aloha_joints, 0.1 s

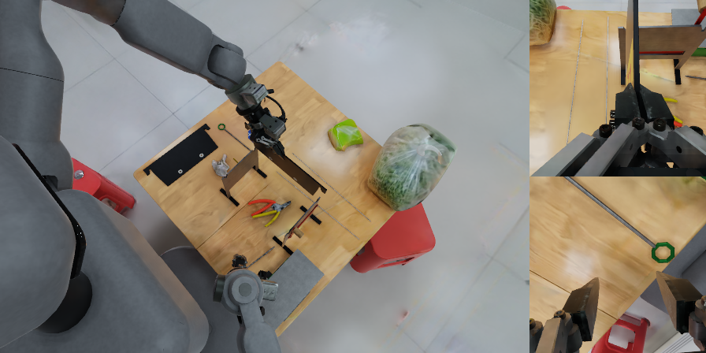R joints -59 47 -26 128 124 27 72, 181 -34 93, 8 29 -95, -79 -57 -24, 52. L joints 116 61 -51 -98 -84 -12 30, 475 73 299, 8 -63 -77, -100 -7 -5, 4. Camera 171 -177 1111, 26 28 -93, 73 -68 0
[2.020, 1.067, -0.892, -1.714, -1.472, -0.215, 0.521, 0.05, -1.032, 0.823, -0.448, 2.241, 2.162, 0.468, 1.257, 0.59]

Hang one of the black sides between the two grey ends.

[2.099, 1.089, -0.922, -1.647, -1.501, -0.212, 0.550, 0.00, -1.032, 0.823, -0.448, 2.241, 2.162, 0.468, 1.257, 0.58]
